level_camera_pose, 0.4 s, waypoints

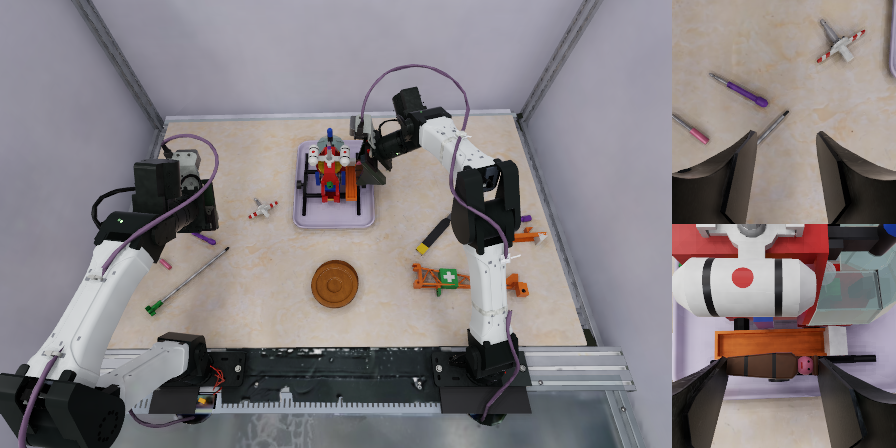R 43 749 583, -83 56 4, 4 -1 100, 73. L -305 669 403, -1 71 71, 100 1 1, 49. Camera 855, -2 87 49, 100 2 0
R511687396417556504504499600073 L424667351499571571600501501049

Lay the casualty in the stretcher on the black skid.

R508689396415552501501500600032 L424667351499571571600500500049
